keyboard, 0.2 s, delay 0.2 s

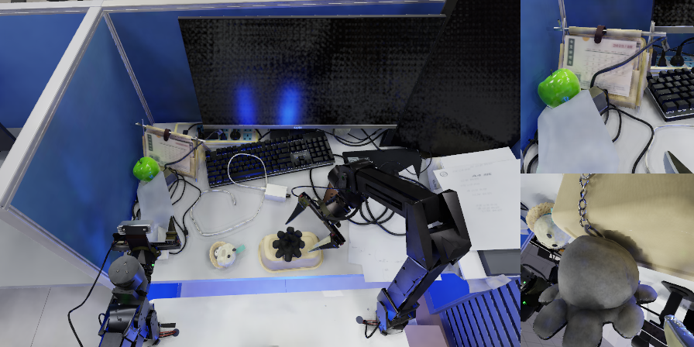R 95 776 333, -76 51 -40, 63 47 -62, 87. L -294 751 363, -2 13 99, 100 1 2, 87. Camera 889, -1 83 56, 100 2 0

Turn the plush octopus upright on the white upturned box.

R> a5 f3 s2
